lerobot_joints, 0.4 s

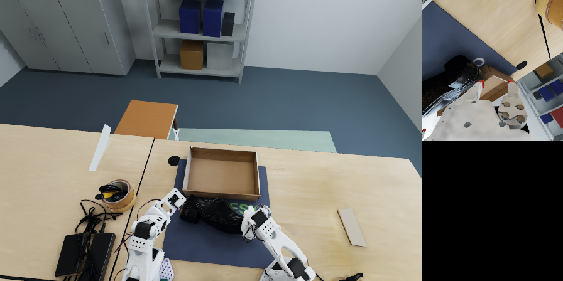R joints -47 -23 4 99 -51, 128 -84 91, 10 3 -99, -98 19 -9, 70. L joints 5 -60 24 88 59, 149 180 131, 59 -6 -80, 55 75 35, 35. Camera -76 33 766, 63 2 -78, 7 -100 3
{"right_j1.pos": -47.1, "right_j2.pos": -22.8, "right_j3.pos": 4.2, "right_j4.pos": 99.1, "right_j5.pos": -50.9, "right_grip.pos": 61, "left_j1.pos": 4.8, "left_j2.pos": -60.0, "left_j3.pos": 24.4, "left_j4.pos": 88.5, "left_j5.pos": 59.0, "left_grip.pos": 31}

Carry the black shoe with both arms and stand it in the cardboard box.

{"right_j1.pos": -46.7, "right_j2.pos": -15.7, "right_j3.pos": 3.8, "right_j4.pos": 99.0, "right_j5.pos": -49.5, "right_grip.pos": 60, "left_j1.pos": 6.2, "left_j2.pos": -59.0, "left_j3.pos": 23.8, "left_j4.pos": 88.8, "left_j5.pos": 64.9, "left_grip.pos": 30}
